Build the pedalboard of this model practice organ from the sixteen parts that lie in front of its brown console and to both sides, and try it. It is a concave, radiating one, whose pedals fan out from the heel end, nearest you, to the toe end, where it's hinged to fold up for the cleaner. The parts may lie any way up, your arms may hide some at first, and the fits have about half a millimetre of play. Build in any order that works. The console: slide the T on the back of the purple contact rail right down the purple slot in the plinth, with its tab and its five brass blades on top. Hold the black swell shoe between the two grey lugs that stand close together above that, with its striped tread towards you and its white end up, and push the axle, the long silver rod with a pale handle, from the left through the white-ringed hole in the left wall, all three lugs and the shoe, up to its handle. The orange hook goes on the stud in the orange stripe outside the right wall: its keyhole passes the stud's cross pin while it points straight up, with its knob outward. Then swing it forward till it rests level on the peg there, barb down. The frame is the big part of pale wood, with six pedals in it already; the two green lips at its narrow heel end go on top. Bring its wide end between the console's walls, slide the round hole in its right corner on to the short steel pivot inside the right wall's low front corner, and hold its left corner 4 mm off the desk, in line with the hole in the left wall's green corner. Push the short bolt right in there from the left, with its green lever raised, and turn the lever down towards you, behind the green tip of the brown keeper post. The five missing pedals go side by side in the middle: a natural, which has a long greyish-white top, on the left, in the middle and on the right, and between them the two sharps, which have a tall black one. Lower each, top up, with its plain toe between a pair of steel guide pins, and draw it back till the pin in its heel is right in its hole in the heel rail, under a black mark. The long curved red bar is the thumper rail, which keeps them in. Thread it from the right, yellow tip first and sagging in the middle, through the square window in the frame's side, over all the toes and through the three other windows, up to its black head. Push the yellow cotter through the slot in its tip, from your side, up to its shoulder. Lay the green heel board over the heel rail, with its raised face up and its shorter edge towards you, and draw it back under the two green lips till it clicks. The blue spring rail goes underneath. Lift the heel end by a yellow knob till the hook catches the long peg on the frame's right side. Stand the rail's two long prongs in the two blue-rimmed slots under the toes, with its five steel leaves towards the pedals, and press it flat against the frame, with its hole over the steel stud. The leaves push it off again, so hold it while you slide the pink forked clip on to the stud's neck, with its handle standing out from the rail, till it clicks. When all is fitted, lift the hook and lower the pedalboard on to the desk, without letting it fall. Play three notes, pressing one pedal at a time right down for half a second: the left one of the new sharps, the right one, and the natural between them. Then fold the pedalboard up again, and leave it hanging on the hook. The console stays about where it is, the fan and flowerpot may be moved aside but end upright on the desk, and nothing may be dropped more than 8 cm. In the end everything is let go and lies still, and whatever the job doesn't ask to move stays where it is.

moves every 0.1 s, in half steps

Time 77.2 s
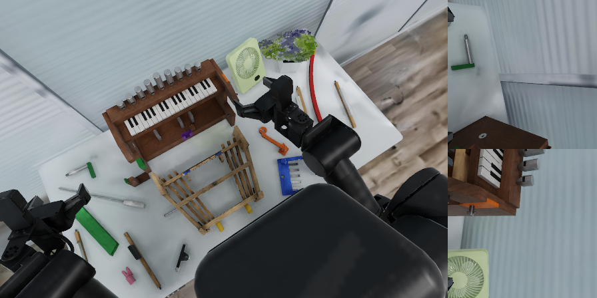C572 R513657352440528574577498563107e598651243 L394658278478559578596499528106e459654186

R524500486508496493460
R549498470519494488460
R564506465521494484460e596452472
R563510462519492483460e597446475
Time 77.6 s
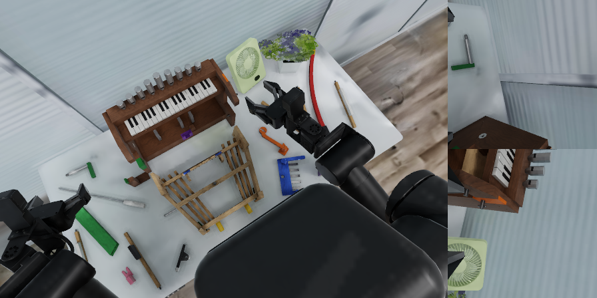C572 R522656348439523576574484565058e610645239 L394658278478559578596499528106e459654186

R561510461519492483467
R561510461519492483480
R563512462519492483493
R565514463519492483500
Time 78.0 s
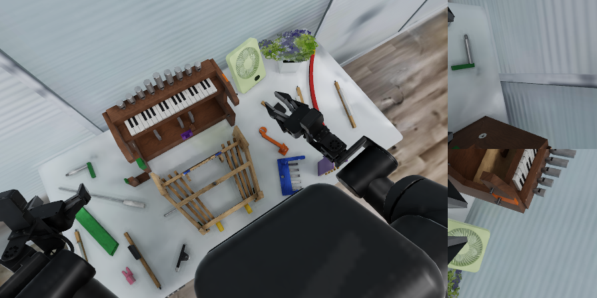C572 R534656340436517575567465565032e622635232 L394658278478559578596499528106e459654186

R566514461519494483500
R565514463519494483500
R565516463519492483500
R565516466519494483500
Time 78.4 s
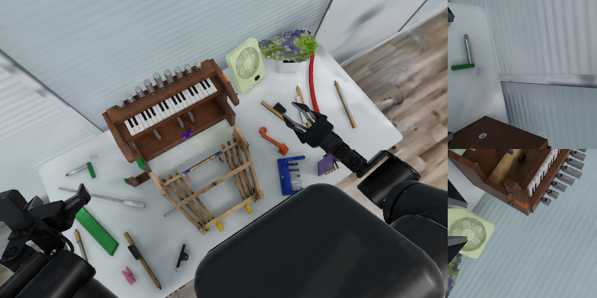C572 R545657334434513574560450563032e629626226 L394658278478559578596499528106e459654186

R565516466519494483500
R564514465519494483500
R565514466519494483500
R565514466521492484500
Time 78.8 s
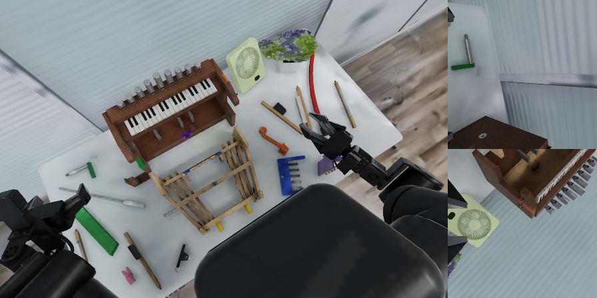C572 R559658325431508572549433555032e633617222 L394658278478559578596499528106e459654186

R564516468521494484500
R564516468519494483500
R564516468519494483500
R566516469521494484500
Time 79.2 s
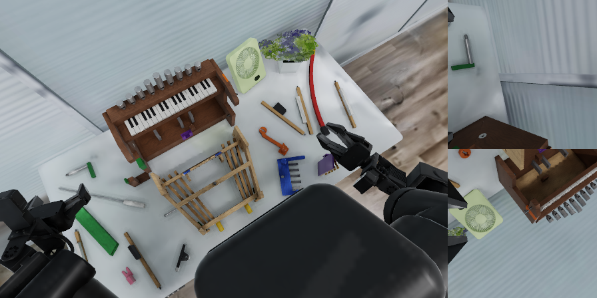C572 R571661318427505569538419546032e635613220 L394658278478559578596499528106e459654186

R563518469521494484500
R563518469521494484500
R562518471521494484500
R562520471521494484500
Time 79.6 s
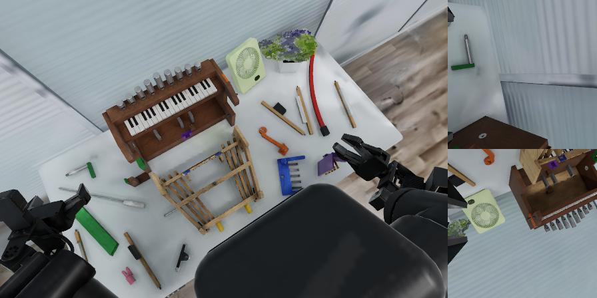C572 R583664311424502565526409533032e635612219 L394658278478559578596499528106e459654186

R561520473522494485500
R560522475522494485500
R558526475522496485500
R556528474521494484500
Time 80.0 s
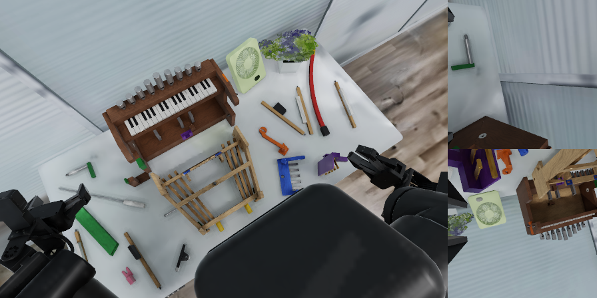C572 R595670304421500561514403518032e635614220 L394658278478559578596499528106e459654186

R551534476521494484500
R549540479521494484500
R527526490511498493500
R515528495507498495500
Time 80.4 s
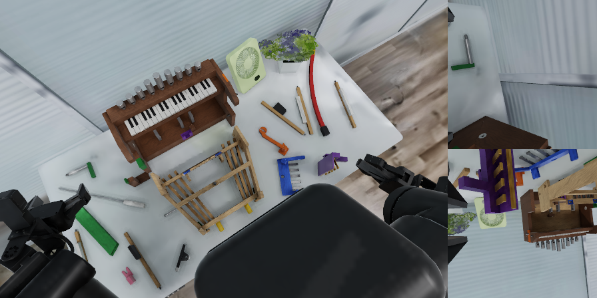C572 R603676300418500558505400507032e635615222 L394658278478559578596499528106e459654186

R515536495510496494500
R515538495508496493500
R508522498505498496500
R502520501
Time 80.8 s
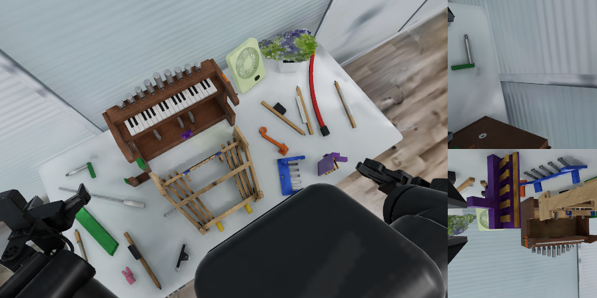C572 R605682299417500556501400502032e635617225 L394658278478559578596499528106e459654186

R499522502503500499500
R496522502
R498518503
R499516502
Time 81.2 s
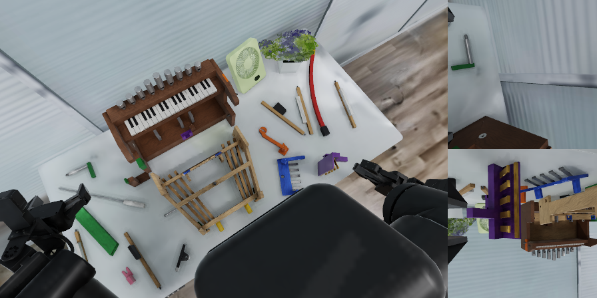C572 R605686300417500556501400501032e634620227 L394658278478559578596499528106e459654186

R499514502501500498500
R499514502
R499514502503498499500
R499510502
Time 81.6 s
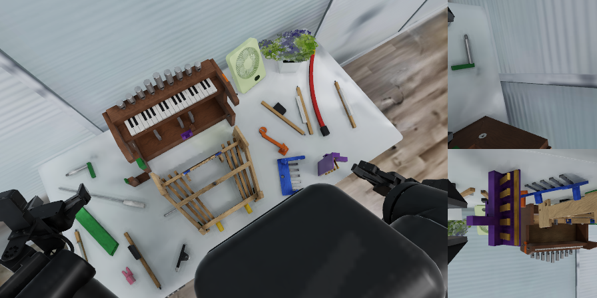C572 R605688300417500556500400500032e634621229 L394658278478559578596499528106e459654186

R499504502
hold
hold
R482502511500502500500
R470502520
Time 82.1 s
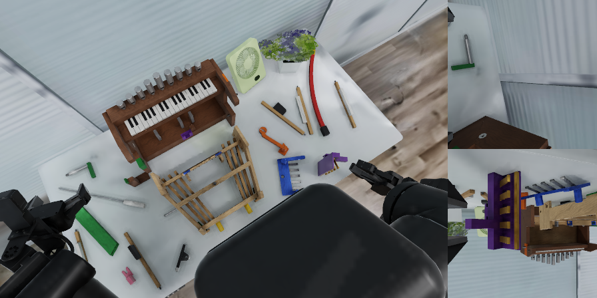C572 R603689301417501556500400500032e634622229 L394658278478559578596499528106e459654186

R474498517
R479498513
R479500513
R480498511
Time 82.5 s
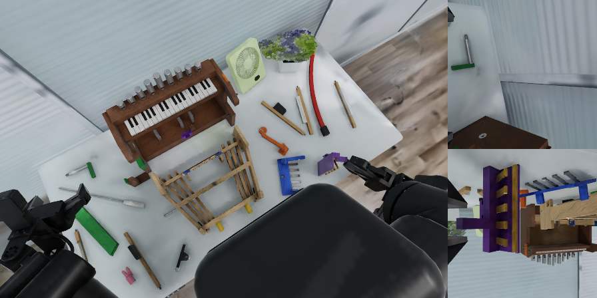C572 R599689304417500556500400500032e633623229 L394658278478559578596499528106e459654186

R484498507
R487500506
R486500508
R486498508
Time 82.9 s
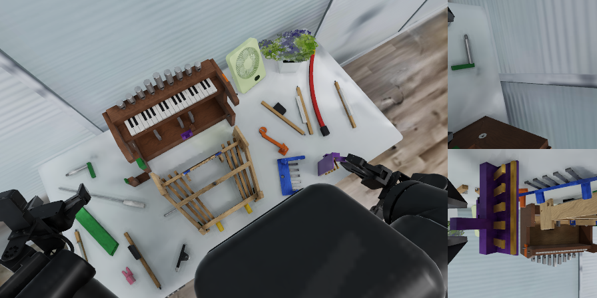C572 R597689306417500556500400500032e632624229 L394658278478559578596499528106e459654186

R484498507
R487500506
R492498502
R497498501
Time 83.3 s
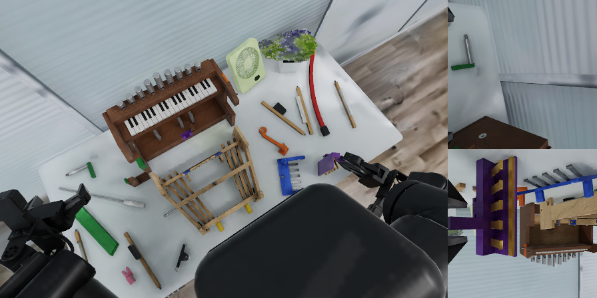C572 R595689307417500556500400500032e632625229 L394658278478559578596499528106e459654186

hold
hold
R498500499498502499468
R498500499498502499468
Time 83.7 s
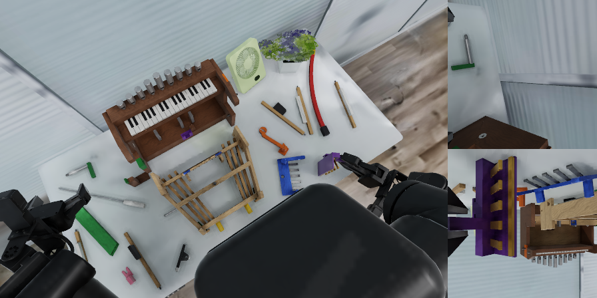C572 R595689307418500557500400500017e631624229 L394658278478559578596499528106e459654186

R500498500500500500481
R500502500500500500487
R498502499500500500487
R498500499500500500487
R500476500 L519508483497510501460
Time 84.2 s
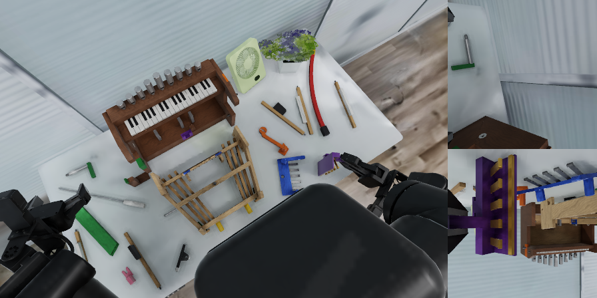C572 R595688307418500557500400500014e632623228 L394658277479559578596499527103e459653185

R500450500 L537516463495520501460
R511436509503496490490 L536520456493516501460
R519436515506492478490 L532518461494510499460
R522432522507492476490 L533516466497508501460
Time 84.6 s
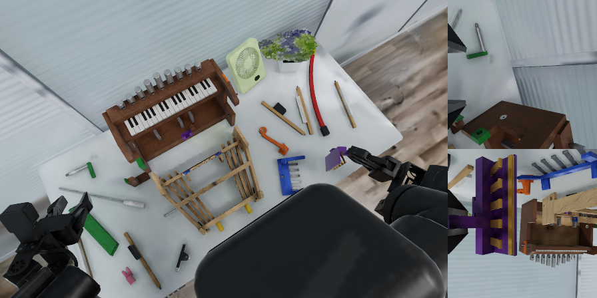C572 R596679309417506555492400499014e635617225 L401661271487561578599500517054e461653176

R506432522508492474490 L534518464497506501473
R489434524508490470490 L541520461497508498488e523486439
R486444517507492479490 L532516468498506499500e513484445
R473450515507492479490 L530518460495506501500
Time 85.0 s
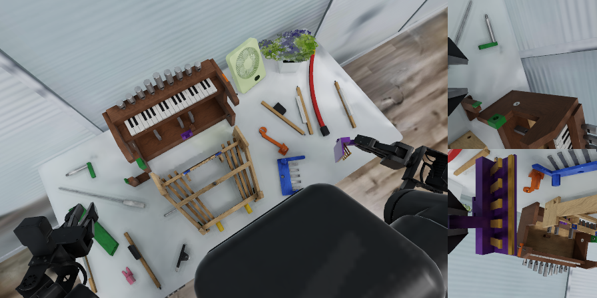C572 R595666314416521550472404493014e639607222 L408664264491562578599500512027e467651165

R458454517506492473490 L544522456496508500500
R470464513505494487490 L530516471
R467472509507494488490 L532518468497504498500
R452472512506492481490 L541518461498506499500e534472441
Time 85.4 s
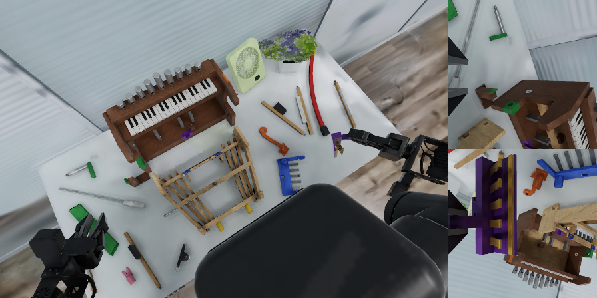C572 R587660316418531547459410489014e640603222 L416667257494563578600500507027e473648157

R435464513506492481490 L549526450497508498500e541462429
R433472513506492481490 L548528444495508501500
R431474509508492482490 L550528448496506500500
R431478509505492482490 L549528450497506498500
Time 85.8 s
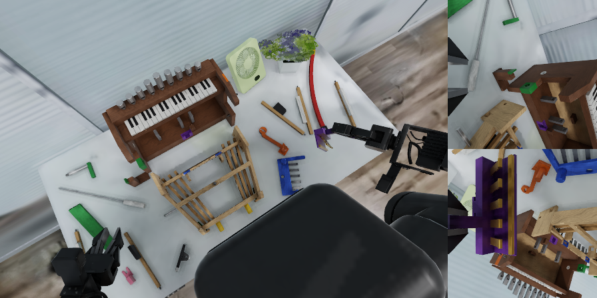C572 R574655319422543545446418483014e641603223 L425671248498564577600501501027e482640145

R428480510506492485490 L549528450497506498500e530442434
R426482509506492485490 L549528450497506498500e521432431
R424484505506492485490 L551530446493508501500
R425486503506492485490 L550530448494508499500
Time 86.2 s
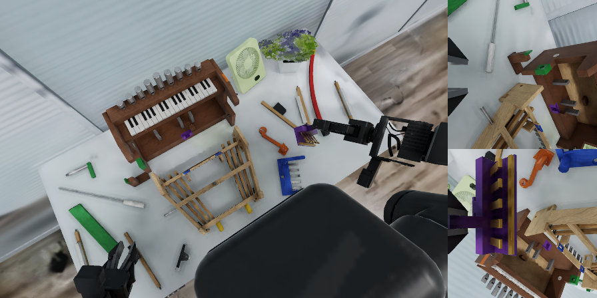C572 R561653321426551543436426478014e643604231 L435676239502565576600502496027e488628134

R425490503505494487490 L552530449495508497500e514432451
R423492502505492487490 L550534448495506497500e504426449
R421492501504492489490 L553536447494510499500
R423494502504492489490 L554534450494510499500
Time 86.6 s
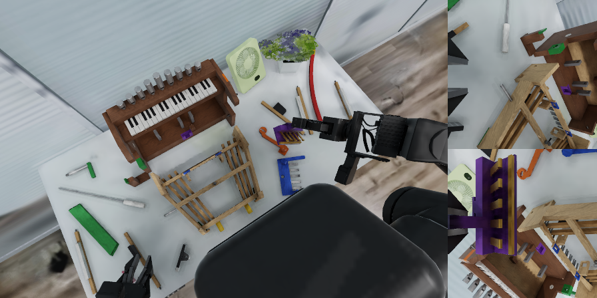C572 R548653322430558543430434475014e644607241 L443680231506566575600502491027e491617126

R422496499504492489490 L553534452494508499500e493440468
R422496499505492487490 L552536454495508497500e483440470
R423498498505492487490 L556540454493512496500
R423500498505492487490 L553540456494512499500
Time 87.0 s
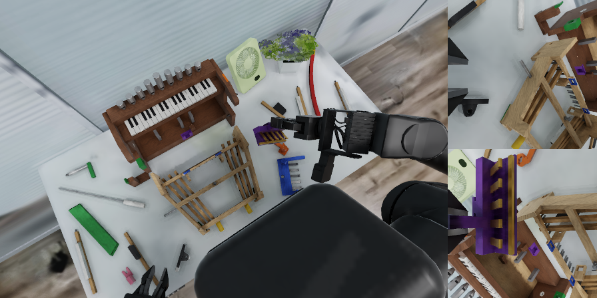C572 R532654322436565542423444470014e642610263 L455688222512568572599501483027e490607121

R423502498504492489490 L548546468494516499500e470480488
R423502498504492489490 L543552476492518498500e456496493
R426506501506492485490 L528532488496514500500
R425506503506492485490 L508510498
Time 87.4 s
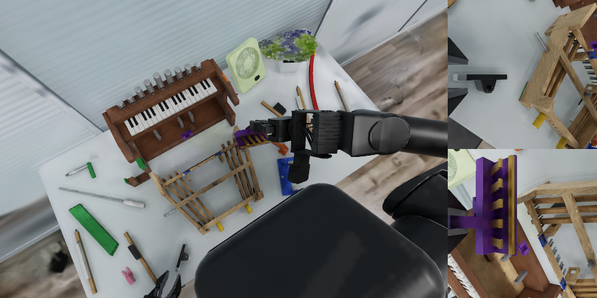C572 R518657321443572540418454466014e633613284 L461695218519571568596500474027e485605120

R423502507507494488490
R419500505505494491490
R420502503505492491490
R423506502506494490490
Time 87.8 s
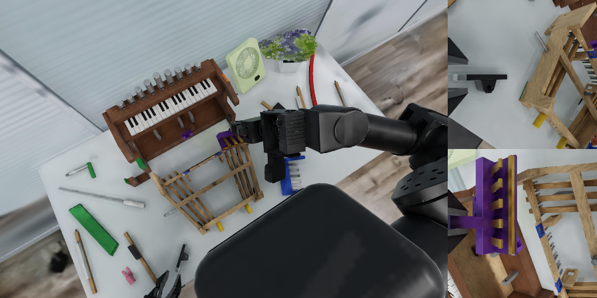C572 R504660322449576540415464461014e615628292 L461695218519571568596500473027e485605120

R426512501505494487490
R425514499505494487490
R427516500505494487490
R429520496503494486490
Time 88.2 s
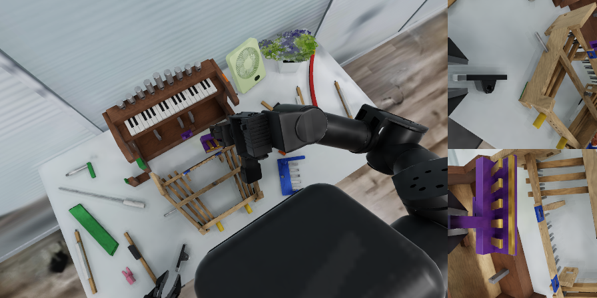C572 R490665321457580541413475457014e595636297 L461695218519571568596500473027e485605120

R433524496504494484490
R431526495504492484490
R434528495504494484490
R438530495504494484490
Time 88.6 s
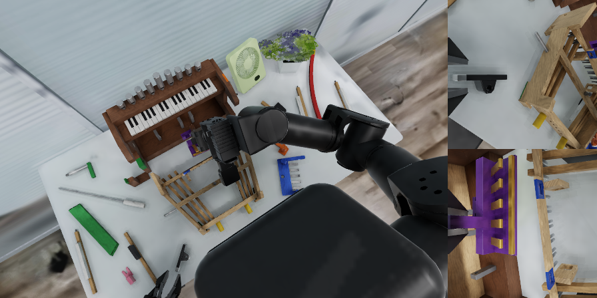C572 R477672320465584542413487453014e578638299 L461695218519571568596500473027e485605120

R442536492505492482490
R444540493505494482490
R465522496503496490490
R474518508501498494490
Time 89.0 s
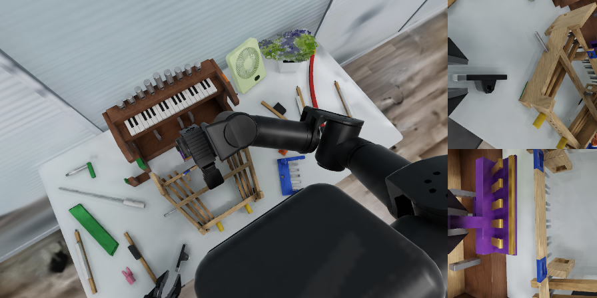C572 R469679320472586543414497449014e565637299 L461695218519571568596500473027e485605120

R475524520501498494490
R474524517503498495490e471480515
R480516519e478480518
R486510520
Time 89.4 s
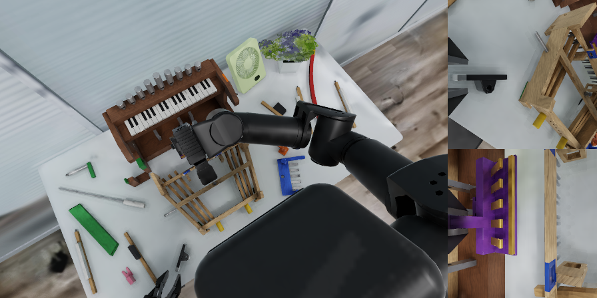C572 R465683323474586543414500448014e561634301 L461695218519571568596500473027e485605120

R489508519
R489506515
R491504511
R492504509
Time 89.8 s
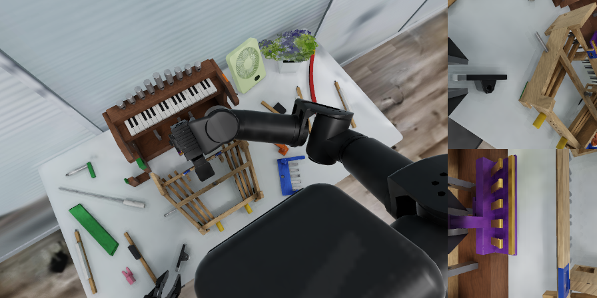C572 R463685326474586543414500449014e559633302 L461695218519571568596500473027e485605120

R492504509
R492504509e493486512
R493502508e495486513
R498500508
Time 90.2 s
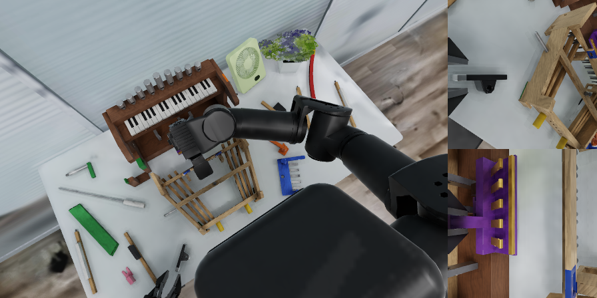C572 R462686327474586543414500448014e558632303 L461695218519571568596500473027e485605120

R500498504
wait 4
R498500499
R499502495
R499506495
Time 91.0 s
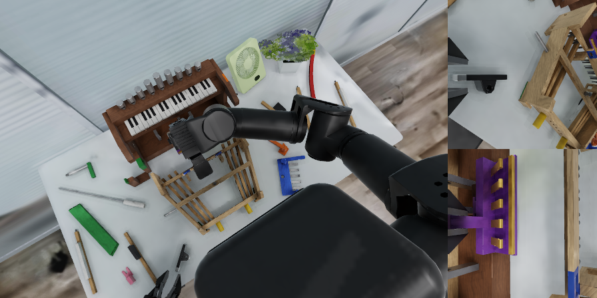C572 R462686327474586544414500449014e558631303 L461695218519571568596500473027e485605120

R499512497
R499508497
R501504498
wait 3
R499506497
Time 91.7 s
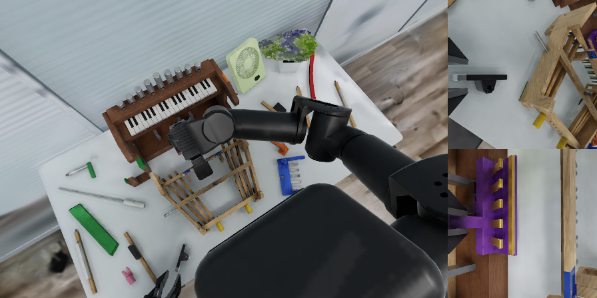C572 R462688327474586544414500449014e558632303 L461695218519571568596500473027e485605120

R499506497
R498506499
R498508499
R500506500
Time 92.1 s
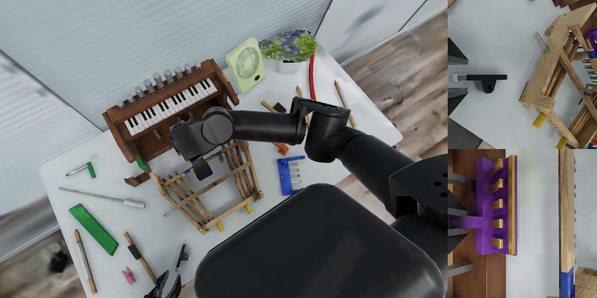C572 R461689327474586544414500449014e557632303 L461695218519571568596500473027e485605120

hold
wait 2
R500506500
R500512500
R500512500
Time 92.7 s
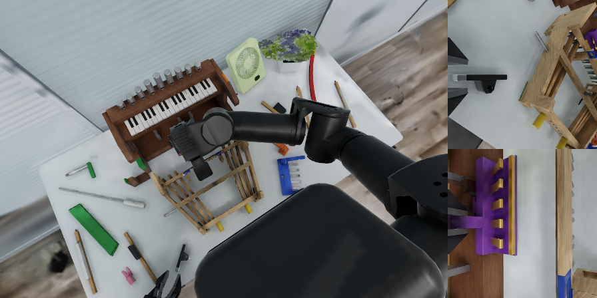C572 R461690327474586544414500449014e557632302 L461695218519571568596500473027e485605120

R500512500
R500514500
R500512500
R500504500e501492507
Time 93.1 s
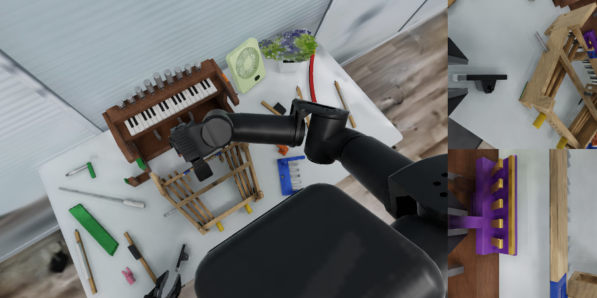C572 R461693327474586544414500449014e557633302 L461695218519571568596500473027e485605120

Re500492509
hold
hold
hold
R500500500500500500514
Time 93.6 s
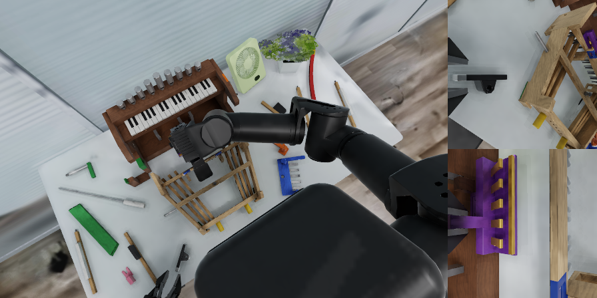C572 R461693327474586544414500449015e557632303 L461695218519571568596500473027e485605120

R499500502500500500512
R499500502500500500509
hold
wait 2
R507476488 L504518509
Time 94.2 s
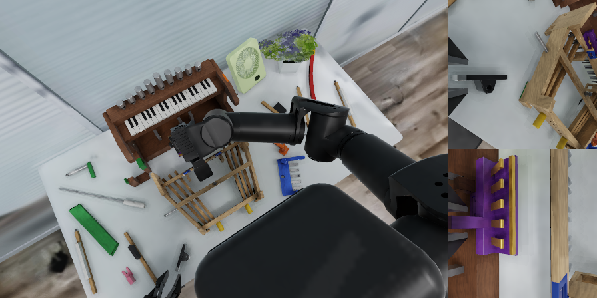C572 R462692327475586544414501449024e558632303 L462696218519571568596500473027e485606120

R514452476 L509536517
R507466483 L506526513
R508472486 L503520511
R513468482 L503522511
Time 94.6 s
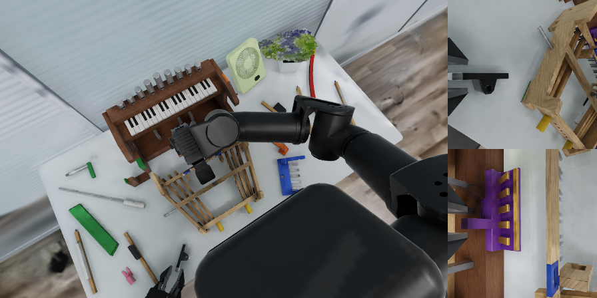C572 R464686324475586544414501449024e560632304 L463701220519571568596500473027e484610121

R508466482 L503522511
R506480490 L501512507
R505484491e506492510 L500510504
R505482491e507490511 L501510505
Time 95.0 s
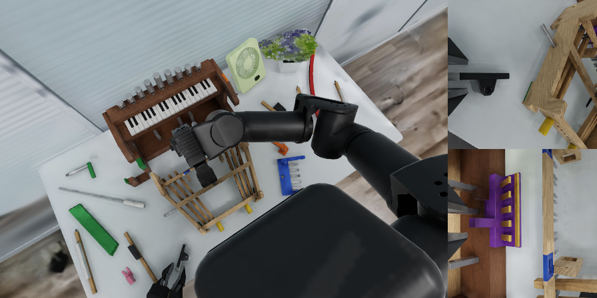C572 R465680321475586543414500449024e562631305 L463704222519571568596500473027e483613123

R504480493 L501510505
R504484493 L501508503
R503488495 L501508503
R503488495 L501508503
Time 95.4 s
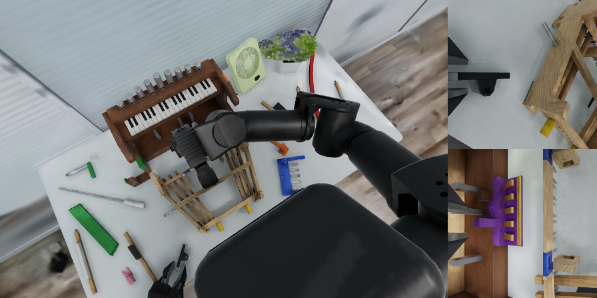C572 R466677319474586544414501449024e562630306 L463706223519571568596500473027e483614123

R505486496 L501506503
R503486495 L501506503
R502492497 L499504502
R501496498e502490508
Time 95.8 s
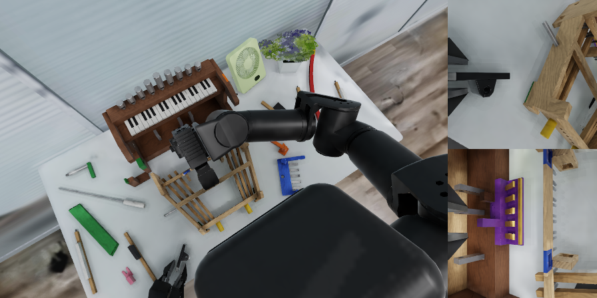C572 R466676318474586543414500449024e562630306 L463707224519571568596500473027e483615124

Re502490508
hold
hold
hold
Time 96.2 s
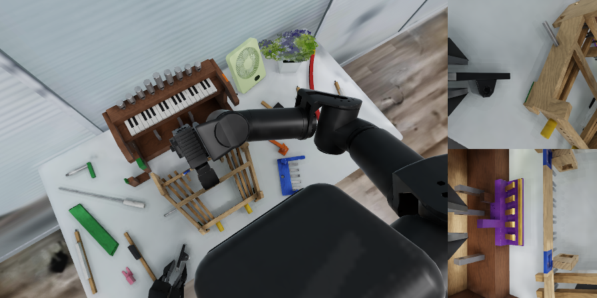C572 R467675318474586544414501449024e563629307 L463707224519571568596500473027e483615124

L500500500500498500473
L500500500500498500473
L503500499501500498485
L503500499501500498492
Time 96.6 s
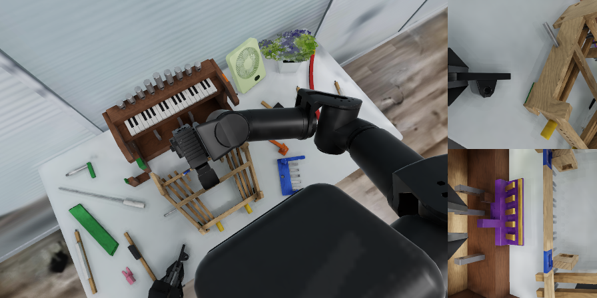C572 R467675318474586544414500449024e563629307 L463707224518571568596500474009e483615124

L501500498500500500492
L500500500500500500492
hold
R516490484501494503524 L500474500
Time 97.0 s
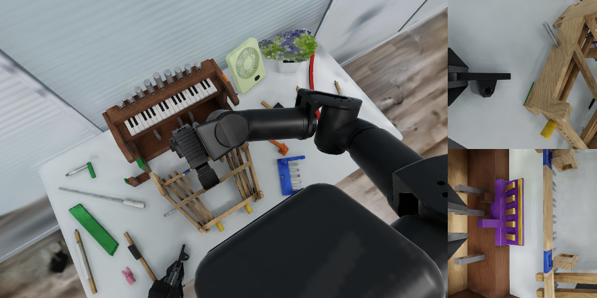C572 R467675318473586544415500448028e564629307 L463706224519571568596500474009e483615124

R533482466504490505524 L500450500
R542482459505488503515 L503440502510512506492
R543482458505488503500 L505446503518522513492
R543480460507490504500 L504452505521526516492
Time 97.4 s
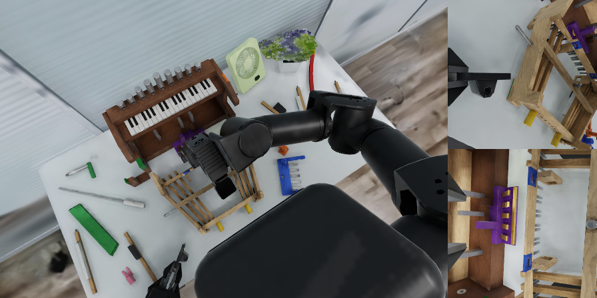C572 R475670310467583545419500441047e573630307 L464694225522565573593509464009e481609121

R543480458507490504500 L507456508521526516492
R541482457504488505500e545492505 L506460513520526518492
R543480458504488505500e544488507 L508460518520528518492
R542478462507488504500 L507460525521528516492
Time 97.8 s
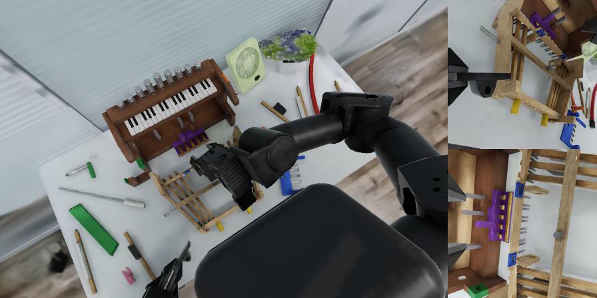C572 R483665302460580545424499435047e582629308 L466686229529557577582527449009e475608120

R542478459507490504500 L506462529522528517492
R543482458507490504500 L508466534522526517492
R543482458504488505500 L509466537522526517492
R543482458505488503500 L512466544523528516492
